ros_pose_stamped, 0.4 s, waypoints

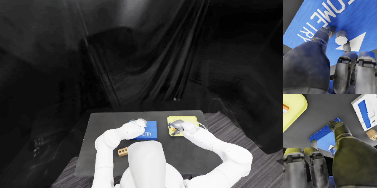R 472 -237 137, 2 16 -99, -100 -9 -3, 46, tips -49 -69 201, -47 -124 200, -22 -77 99, -3 -78 93, 16 -85 82. L 555 8 57, 1 11 -99, 100 -10 0, 32, tips -50 71 198, -49 111 196, -28 75 100, -8 77 94, 9 86 86. Camera -46 25 1231, 66 -2 -75, -7 -100 -3
right_pose: {position: {x: 0.4719, y: -0.2373, z: 0.1367}, orientation: {x: -0.738, y: 0.670, z: 0.049, w: 0.066}}
right_gripper: {position: 0.0459}
right_thumb: {thumb_x: -0.0494, thumb_y: -0.0692, thumb_z: 0.2007}
right_index: {index_x: -0.0474, index_y: -0.1242, index_z: 0.2001}
right_middle: {middle_x: -0.0223, middle_y: -0.0770, middle_z: 0.0986}
right_ring: {ring_x: -0.0027, ring_y: -0.0782, ring_z: 0.0932}
right_little: {little_x: 0.0159, little_y: -0.0851, little_z: 0.0825}
left_pose: {position: {x: 0.5553, y: 0.0082, z: 0.0571}, orientation: {x: -0.740, y: -0.670, z: -0.043, w: 0.037}}
left_gripper: {position: 0.0321}
left_thumb: {thumb_x: -0.0503, thumb_y: 0.0711, thumb_z: 0.1979}
left_index: {index_x: -0.0493, index_y: 0.1113, index_z: 0.1964}
left_middle: {middle_x: -0.0275, middle_y: 0.0748, middle_z: 0.0999}
left_ring: {ring_x: -0.0078, ring_y: 0.0767, ring_z: 0.0939}
left_little: {little_x: 0.0094, little_y: 0.0860, little_z: 0.0861}

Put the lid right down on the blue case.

right_pose: {position: {x: 0.4714, y: -0.2381, z: 0.1367}, orientation: {x: -0.738, y: 0.669, z: 0.049, w: 0.066}}
right_gripper: {position: 0.0484}
right_thumb: {thumb_x: -0.0493, thumb_y: -0.0696, thumb_z: 0.2007}
right_index: {index_x: -0.0472, index_y: -0.1235, index_z: 0.2000}
left_pose: {position: {x: 0.5556, y: 0.0078, z: 0.0712}, orientation: {x: -0.739, y: -0.671, z: -0.044, w: 0.037}}
left_gripper: {position: 0.0698}
left_thumb: {thumb_x: -0.0578, thumb_y: 0.0555, thumb_z: 0.2003}
left_index: {index_x: -0.0574, index_y: 0.1322, index_z: 0.1991}
left_ring: {ring_x: -0.0077, ring_y: 0.0766, ring_z: 0.0941}
